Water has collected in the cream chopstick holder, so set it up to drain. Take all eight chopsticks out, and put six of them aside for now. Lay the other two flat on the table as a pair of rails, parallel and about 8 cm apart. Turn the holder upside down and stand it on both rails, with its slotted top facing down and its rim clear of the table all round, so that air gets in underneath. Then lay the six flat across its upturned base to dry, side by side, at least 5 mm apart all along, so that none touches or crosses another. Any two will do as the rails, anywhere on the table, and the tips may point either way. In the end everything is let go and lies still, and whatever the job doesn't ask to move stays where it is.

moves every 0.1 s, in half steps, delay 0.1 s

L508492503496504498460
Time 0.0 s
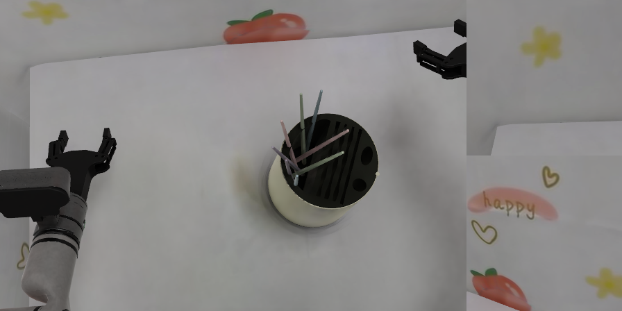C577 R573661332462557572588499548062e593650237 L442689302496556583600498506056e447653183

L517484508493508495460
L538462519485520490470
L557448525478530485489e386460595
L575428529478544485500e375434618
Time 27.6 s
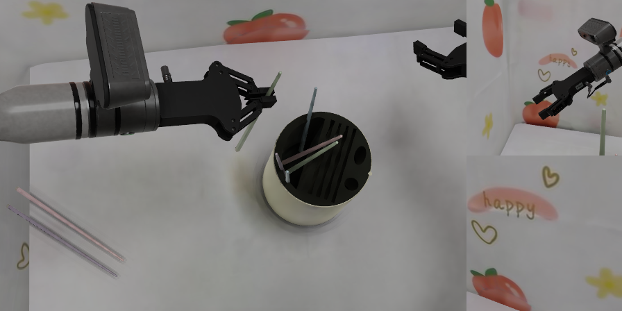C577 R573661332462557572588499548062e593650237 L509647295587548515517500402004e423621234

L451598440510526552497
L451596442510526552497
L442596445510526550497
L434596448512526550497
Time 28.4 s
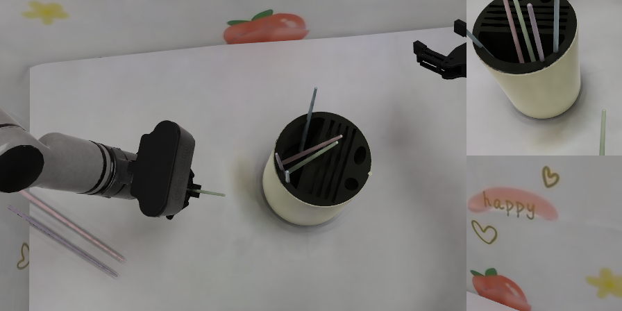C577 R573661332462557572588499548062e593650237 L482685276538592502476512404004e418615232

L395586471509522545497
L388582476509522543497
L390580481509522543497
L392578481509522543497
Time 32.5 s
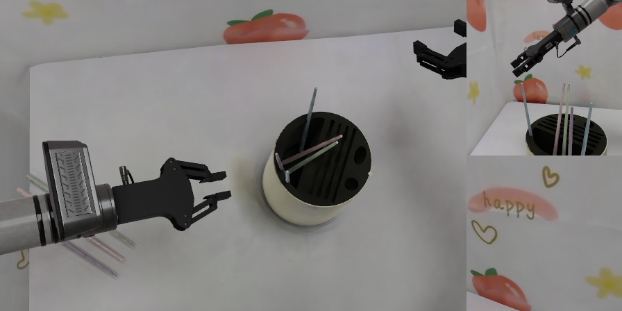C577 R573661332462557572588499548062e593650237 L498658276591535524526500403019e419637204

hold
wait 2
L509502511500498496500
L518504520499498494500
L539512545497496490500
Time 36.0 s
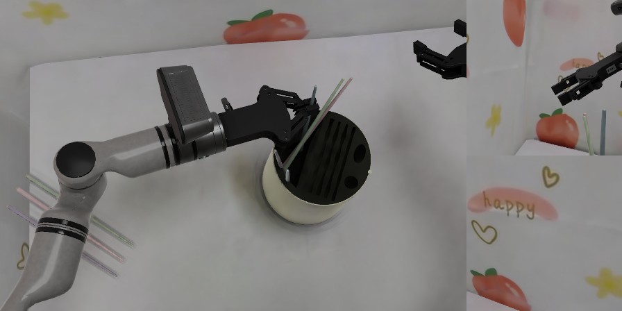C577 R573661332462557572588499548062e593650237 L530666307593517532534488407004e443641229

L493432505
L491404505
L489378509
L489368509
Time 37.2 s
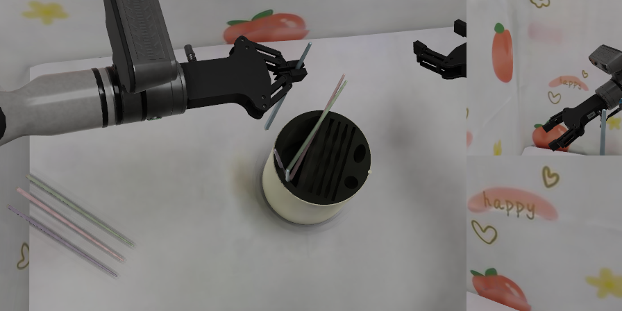C577 R573661332462557572588499548062e593650237 L517634303590537523525500403004e424619236

L407596450508526551497
L407594450508526553497
L407592452508524551497
L407592452508524551497e485484492
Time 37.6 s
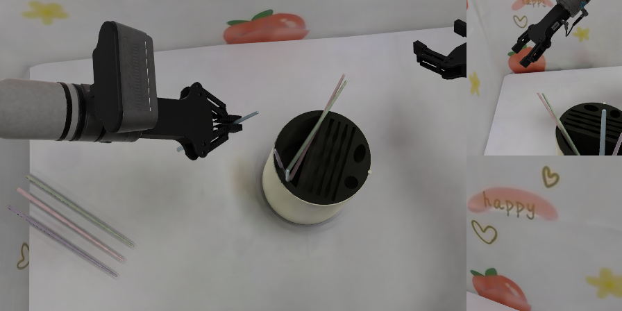C577 R573661332462557572588499548062e593650237 L497655292573567511504511401004e419612235

L407596452508526551497e489492491
L409600453508526551497
L410600459508524551497
L410600463508526549497
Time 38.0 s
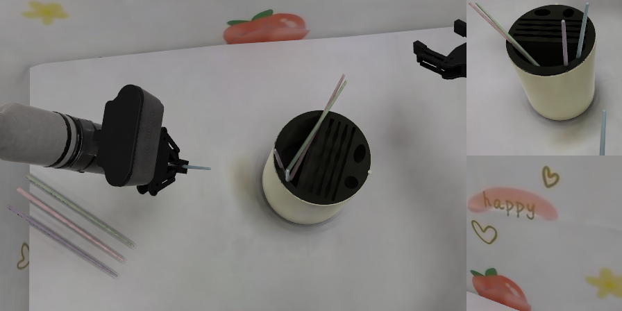C577 R573661332462557572588499548062e593650237 L475679282539592504477514404004e417610234

L411602469508526549497
L415604474508524549497
L422604476508524547497
L426606479509524545497
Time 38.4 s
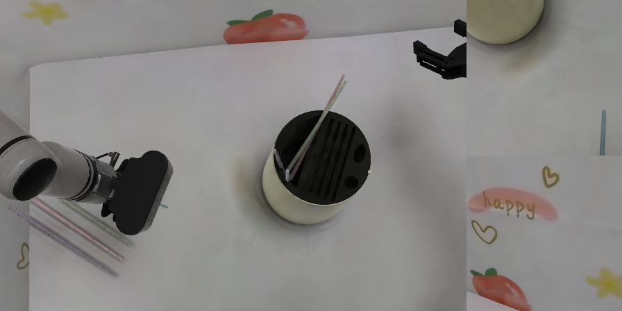C577 R573661332462557572588499548062e593650237 L458699277508600505459508409004e417613233

L444598483508520535497
L461592487505518527497
L481578492502510516497
L497566496501504506497e523546491
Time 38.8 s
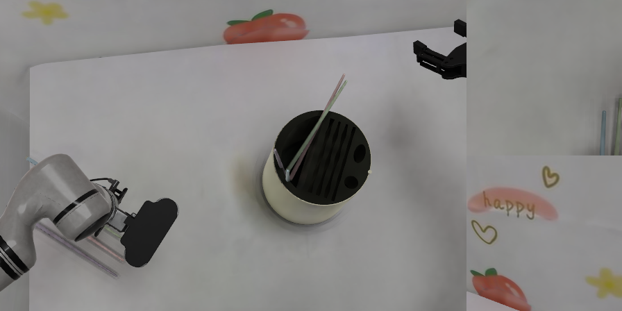C577 R573661332462557572588499548062e593650237 L446718274486599509448500415004e420620232

L508546499e515536490
L511532493
L512514497500500498517
L508504497500500498517
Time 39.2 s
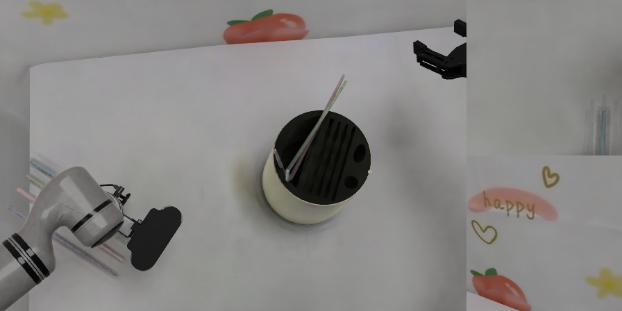C577 R573661332462557572588499548062e593650237 L446724274485598510447500415011e423625231

L508500499500500498514
L508500499
L506500499
L506500499
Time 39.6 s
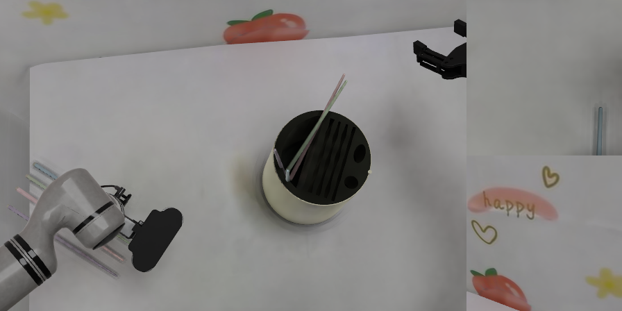C577 R573661332462557572588499548062e593650237 L446724274485598510447501415019e423625231

L506500499
L506500499
L504500498
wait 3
L500486500
L500474500
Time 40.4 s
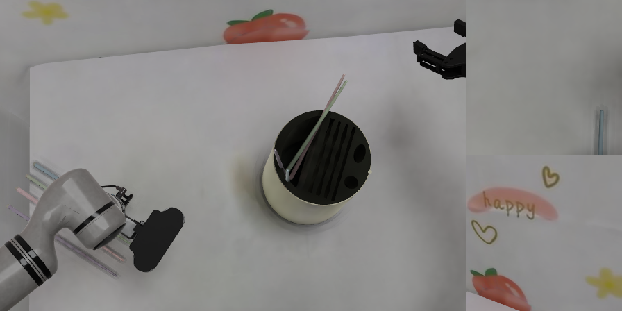C577 R573661332462557572588499548062e593650237 L448723273486599510447501415019e423624231

L512446514499496494500
L529426524498492486500
L567434548495486471500
L592454559493480459500
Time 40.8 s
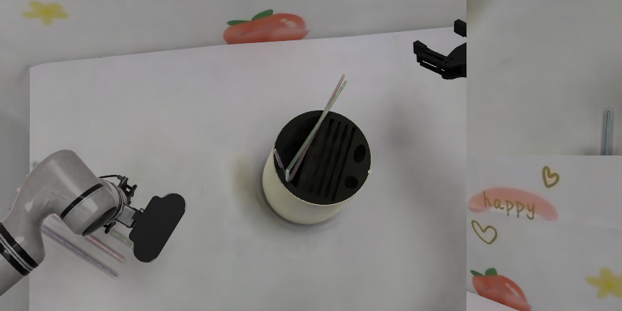C577 R573661332462557572588499548062e593650237 L457711280501600506455506411019e424621235

L611464566492476451500
L614470558490476448500
L604460543492476449500
L592450525492476449500
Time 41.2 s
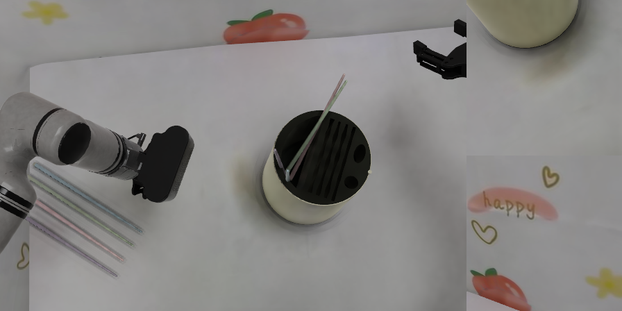C577 R573661332462557572588499548062e593650237 L479702291537593504475514404019e427621237

L570438506492474449500
L557432493492474449500
L541420477492474451500
L530414467490474450500
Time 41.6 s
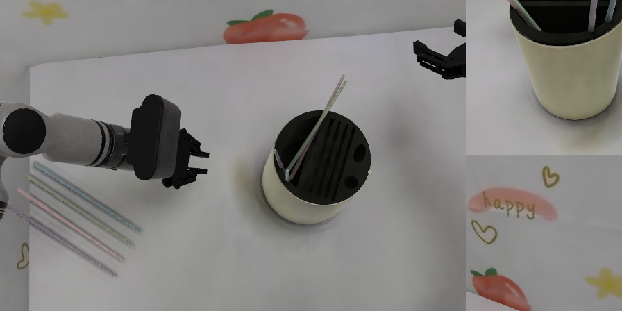C577 R573661332462557572588499548062e593650237 L491689290564576508495515401019e424625231

L521410456492476451500
L516408452492476453500
L512416453493478457500
L509426461494480463500e500540419
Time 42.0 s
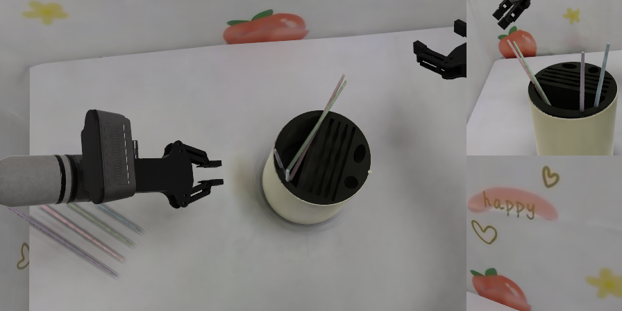C577 R573661332462557572588499548062e593650237 L496669281584551517515508402019e419632216

L508442469496484469500e508536436
L512456471495490475500
L506472481496492483500
L503480490499494490500
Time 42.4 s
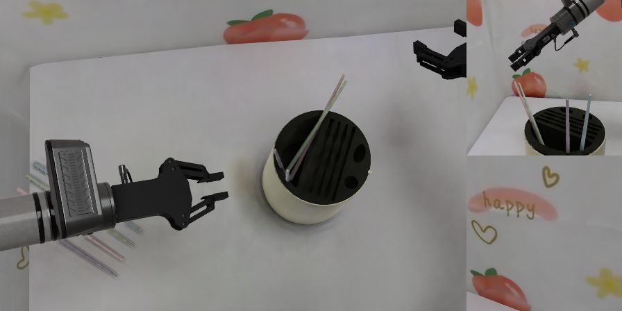C577 R573661332462557572588499548062e593650237 L497659276590536524525501403019e419637205

L502492496
hold
hold
hold
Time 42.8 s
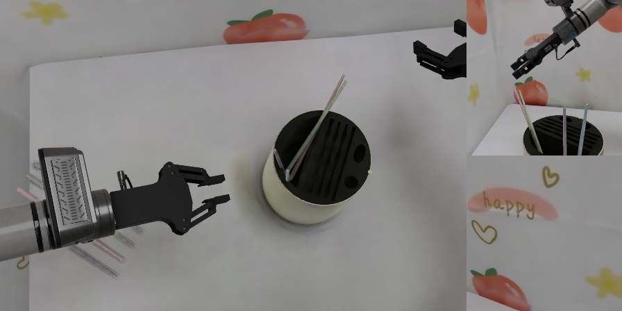C577 R573661332462557572588499548062e593650237 L498658275591534525526501404019e421639203

L505506507501500494500
L513510512501500488500
L528522521501500476500
L541530531504502466500
L550532532503502462500
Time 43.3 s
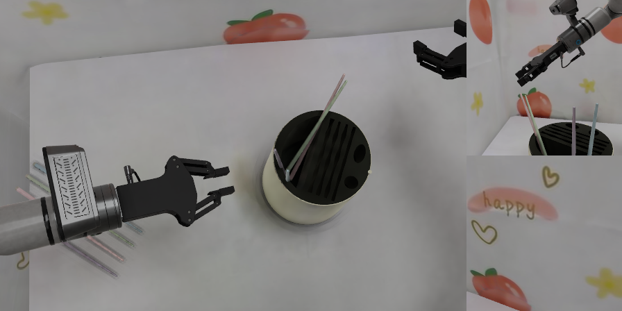C577 R573661332462557572588499548062e593650237 L501663280594520527527500404019e427643206

L555524531503502462500
L559512525501500474500
L566502520500502486500
L554498517503502494500
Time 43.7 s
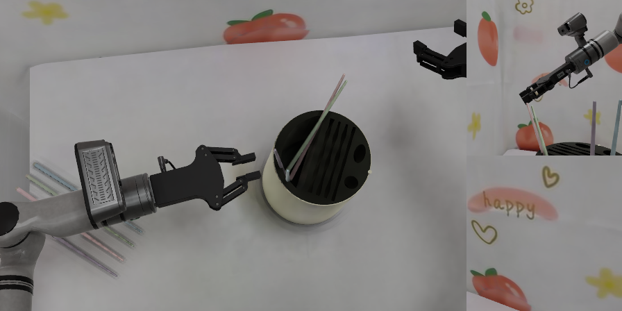C577 R573661332462557572588499548062e593650237 L513667286596502527527496404019e438647214

L545500511
L528502505
L518500502
L510500501500500500480
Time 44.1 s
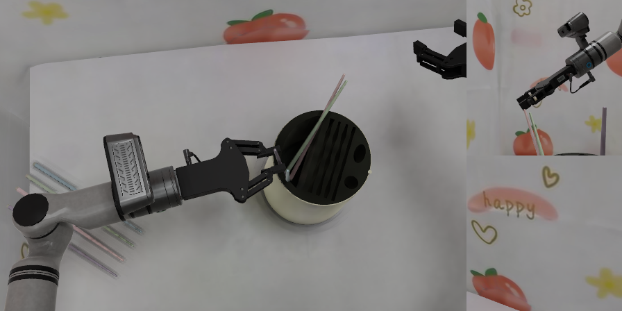C577 R573661332462557572588499548062e593650237 L518667288596501526526497404019e441648216

L506500501500500500480
L502502500500500500490e488494501
Le488494501
L494502503
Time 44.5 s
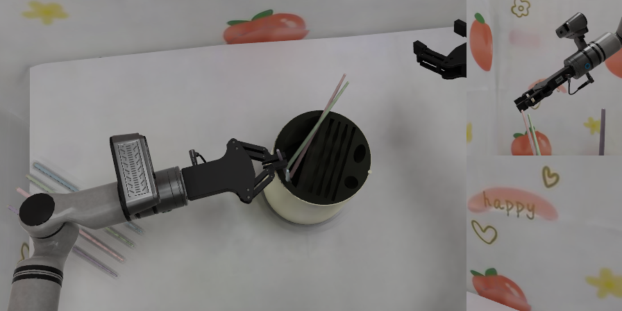C577 R573661332462557572588499548062e593650237 L518666288596500526526497404004e441648216

hold
hold
hold
hold
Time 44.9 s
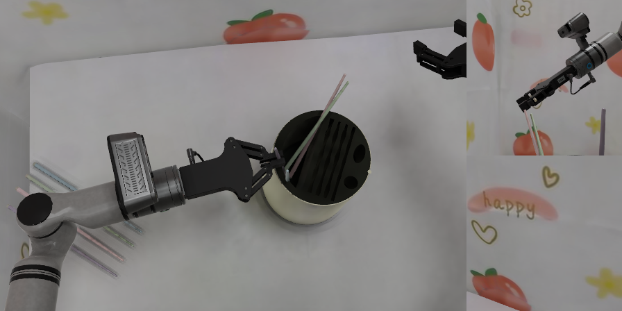C577 R573661332462557572588499548062e593650237 L519666288596500526526497404004e440647216

hold
hold
L498486502
L496472502
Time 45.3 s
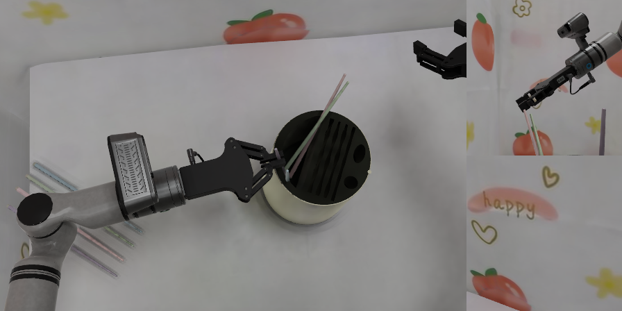C577 R573661332462557572588499548062e593650237 L518665288596501526526496404004e439647215

L492434503
L489406505
L485382506
L481370508502500502497
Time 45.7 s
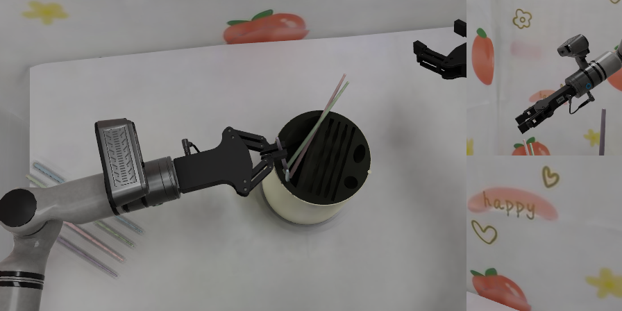C577 R573661332462557572588499548062e593650237 L517649288597501526526495404004e434645214

L483380506
L487394505
L483424506503502506497
L477444507505504513497
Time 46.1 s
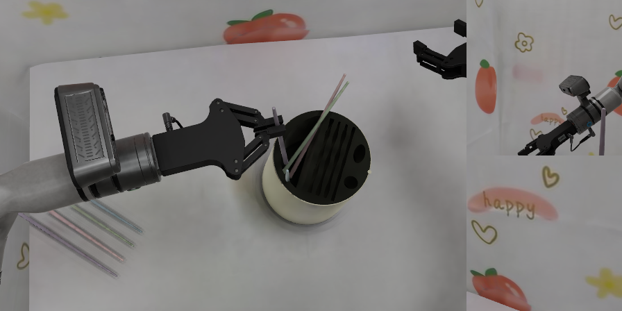C577 R573661332462557572588499548062e593650237 L513627290597504526526497403004e424636219

L459500509505510525497
L446542510508514535497
L428578515509516545497
L419592516510520552497
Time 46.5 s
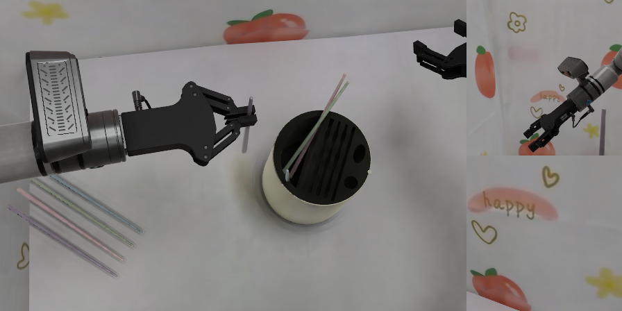C577 R573661332462557572588499548062e593650237 L503635293595525519518506402004e420626226

L415600518507522555497
L417596518509522556497
L419596518509522556497
L419596516507520555497
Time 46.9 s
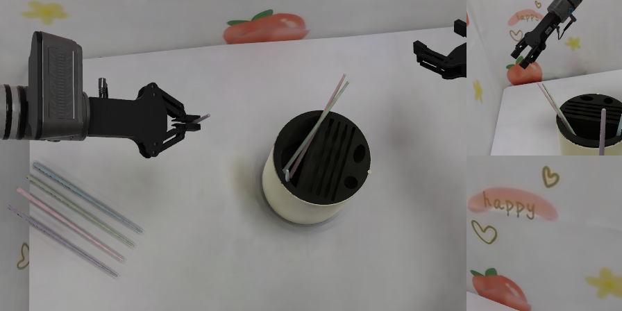C577 R573661332462557572588499548062e593650237 L485658297580560509498516401004e421613236

L425596507508520553497
L429596502510522554497
L435598490510520554497
L444596481510522554497
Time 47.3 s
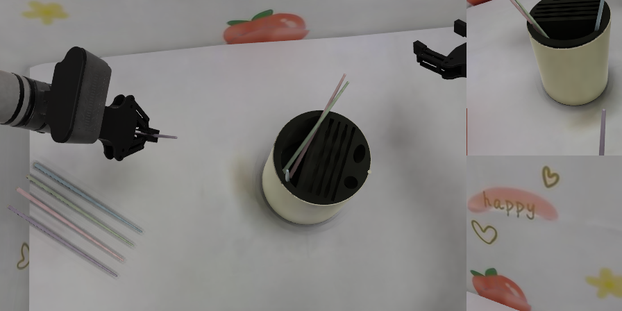C577 R573661332462557572588499548062e593650237 L469679297550586504477517404004e423609240

L446598467510522554497e496534483
L452598460510520554497e496540479
L460600449508520551497
L462596447508522551497
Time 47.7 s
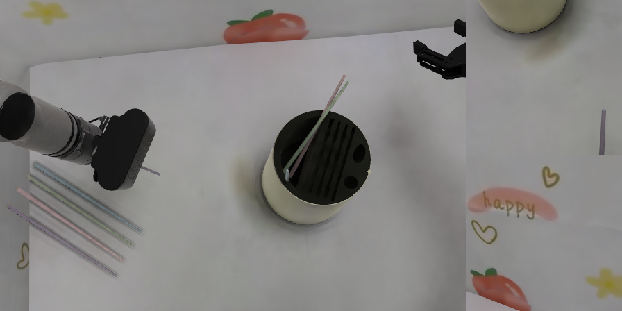C577 R573661332462557572588499548062e593650237 L457700289513599505458510410004e423615238

L471592454507518543497
L481590461506516535497
L493578477504510521497
L504568486501508508497
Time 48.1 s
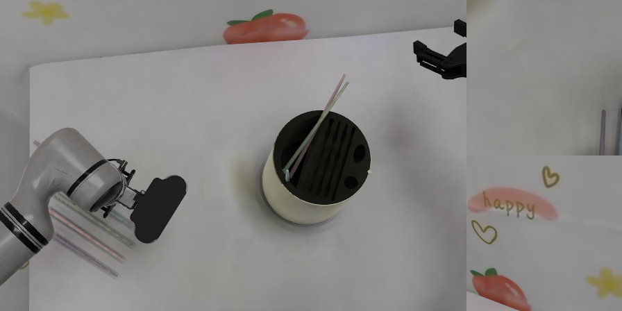C577 R573661332462557572588499548062e593650237 L450718281487599509448501415004e426622236

L507546495
L509530493
L508512499500500500517
L504504497500500500517
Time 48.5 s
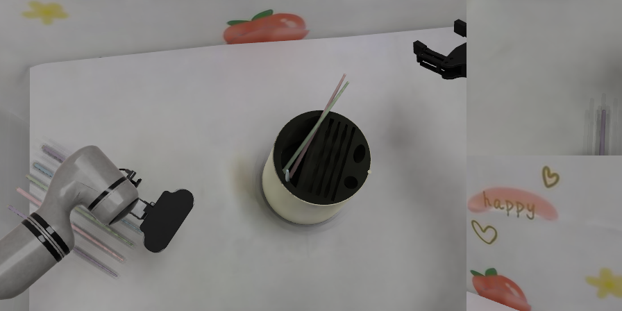C577 R573661332462557572588499548062e593650237 L450724281485598510447500415006e428626235

L504502498500500500514
L504502497
L504500497
L506500497
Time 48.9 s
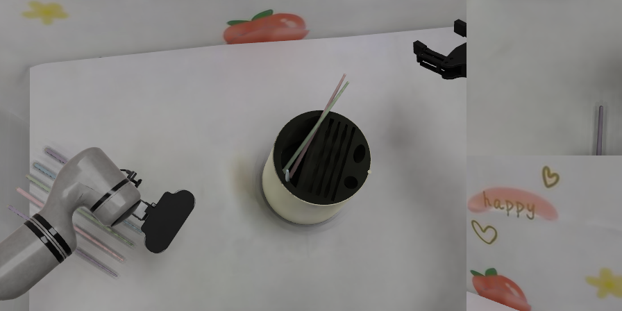C577 R573661332462557572588499548062e593650237 L450724281485598510447500415019e429626235

L504500498
hold
hold
hold
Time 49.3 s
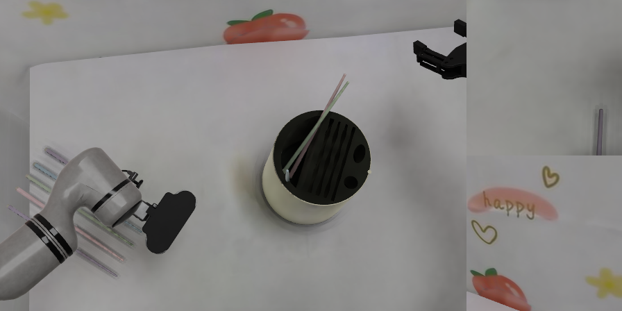C577 R573661332462557572588499548062e593650237 L451724280485598510447500415019e428626235

L500486500
L500472500
L511440507499496492500
L521414513498492486500
L547404526497484473500
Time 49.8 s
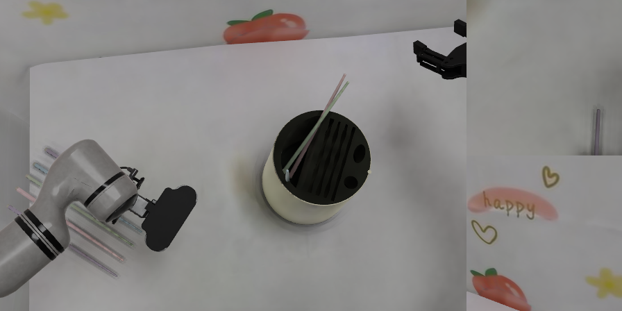C577 R573661332462557572588499548062e593650237 L455713281491599508449503414019e427622237

L571404531495478461500
L586410535492476453500
L586418535492474451500
L585424526492474451500
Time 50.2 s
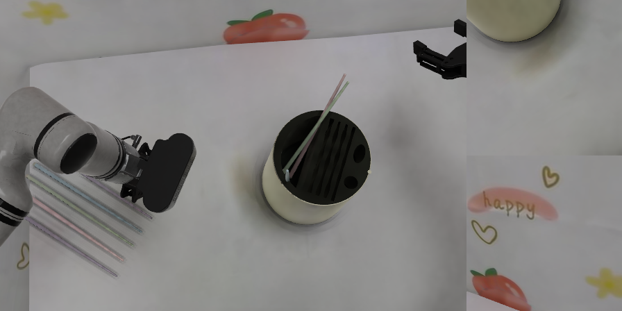C577 R573661332462557572588499548062e593650237 L472695288523597504467512406019e425617239

L580426520492474451500
L567430510492474449500
L558434503492474449500
L547438494492474449500
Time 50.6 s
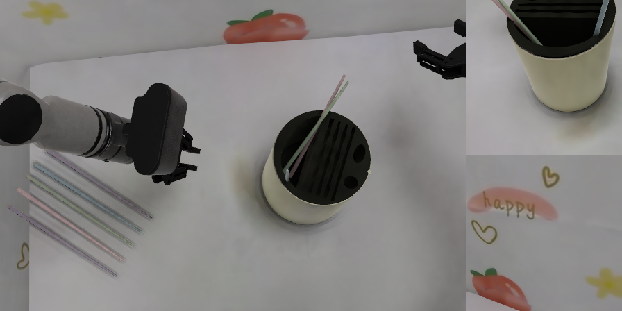C577 R573661332462557572588499548062e593650237 L489678290559580507493514401019e423620234

L544438487492474449500
L535444476492476449500
L532444472494476449500
L524454471493478455500
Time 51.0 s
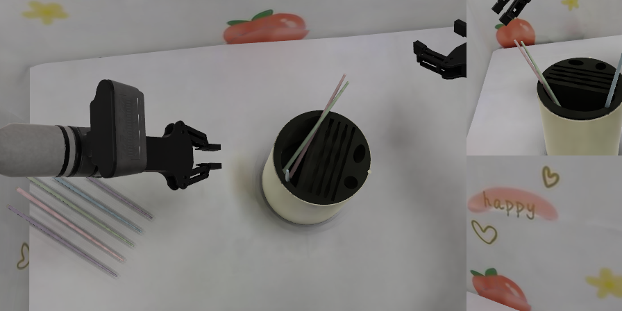C577 R573661332462557572588499548062e593650237 L496666287580558515512510401019e420628224

L518460472495482459500
L513468477496484467500e515548441
L512474481495486473500e518540450
L510486485496492483500
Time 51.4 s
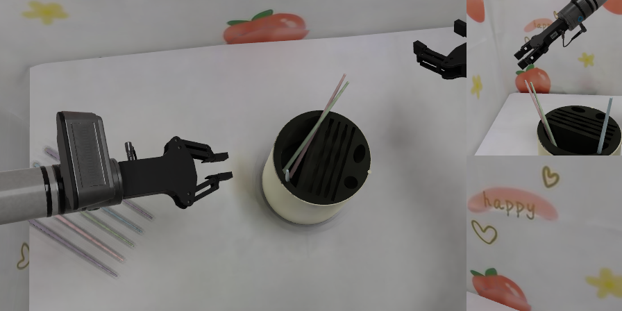C577 R573661332462557572588499548062e593650237 L499659282590537523525501403019e421637212

L505490493499496490500
L502494500
hold
hold
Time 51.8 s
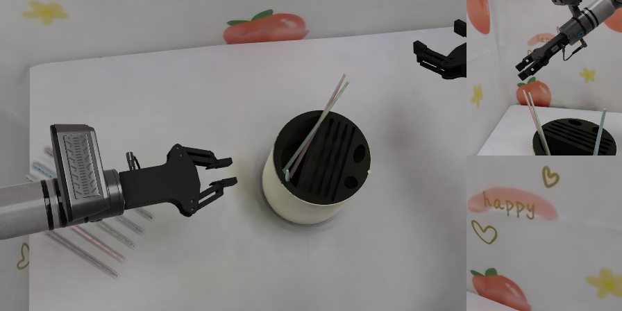C577 R573661332462557572588499548062e593650237 L500658281591534524526500403019e423639209

hold
L508506499503498492500
L517514496506498487500
L537530492509500473500
L552538490515502463500
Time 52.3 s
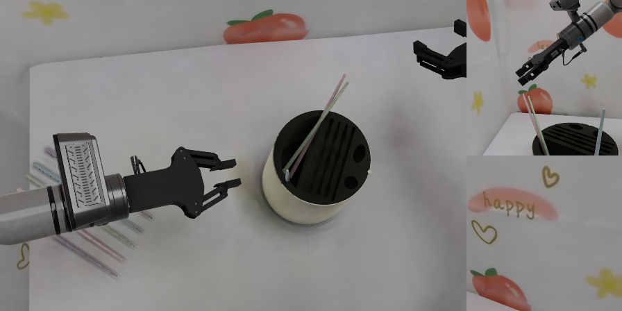C577 R573661332462557572588499548062e593650237 L504662281594520527526505404019e430644207

L568534490508502467500
L577520499505500474500
L568508506504500486500
L557502511
